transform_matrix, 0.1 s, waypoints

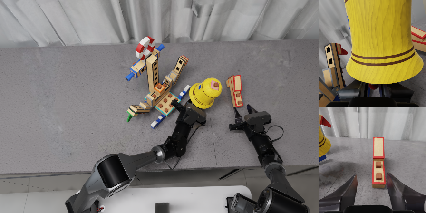R 355 -327 72, 96 15 -25, 16 -99 2, 50. L 408 -144 88, 90 -42 -7, -41 -80 -44, 12. Camera -6 -8 888, 42 1 -91, -2 -100 -2
right matrix: 0.247 0.159 0.956 0.355 0.061 -0.987 0.148 -0.327 0.967 0.021 -0.254 0.072; gripper: 0.050
left matrix: -0.133 -0.406 0.904 0.408 -0.427 -0.800 -0.421 -0.144 0.895 -0.442 -0.067 0.088; gripper: 0.012

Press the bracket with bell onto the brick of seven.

right matrix: 0.208 0.125 0.970 0.365 0.019 -0.992 0.124 -0.339 0.978 -0.007 -0.209 0.058; gripper: 0.049
left matrix: -0.130 -0.405 0.905 0.408 -0.426 -0.802 -0.419 -0.144 0.895 -0.440 -0.069 0.088; gripper: 0.000
